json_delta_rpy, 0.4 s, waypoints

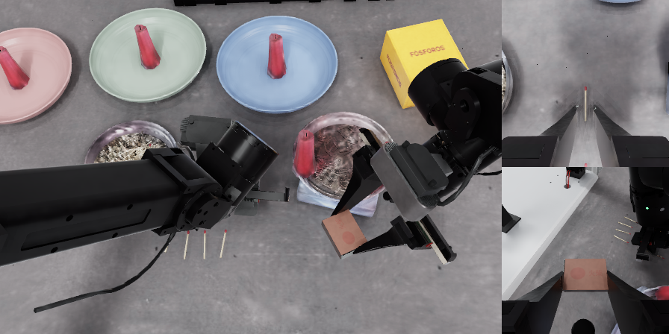R 213 -86 125, -32 69 -65, 91 42 0, 48. L 316 70 24, 49 -4 -87, -10 -99 -1, 19. Camera -6 -4 705, 46 6 -88, 1 -100 -6

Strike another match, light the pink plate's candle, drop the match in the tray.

{"right": {"position": {"x": -0.9, "y": 0.8, "z": 0.8}, "rotation": {"roll": 0.0, "pitch": 0.0, "yaw": -0.2}, "grip": 0.47}, "left": {"position": {"x": 1.7, "y": 0.3, "z": -10.9}, "rotation": {"roll": -0.2, "pitch": -0.2, "yaw": -0.3}, "grip": 0.23}}
